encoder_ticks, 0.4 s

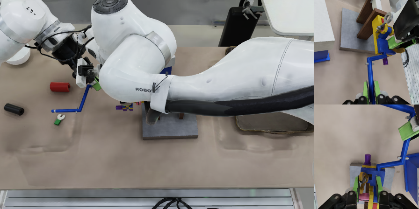R joints 16 18 39 -96 -13 109 -38, 411 72 181, 1 -1 -100, 99 12 1, 32. L joints -24 11 16 -112 -44 96 85, 475 169 154, -38 -60 -70, -86 -5 51, 10. Camera -13 -7 858, 51 -2 -86, -1 -100 2
2226,2251,2490,958,1903,3291,1618,32,1778,2170,2225,779,1553,3142,3016,10

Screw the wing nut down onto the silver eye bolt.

2226,2239,2491,940,1899,3304,1618,46,1778,2170,2225,779,1553,3142,3016,0
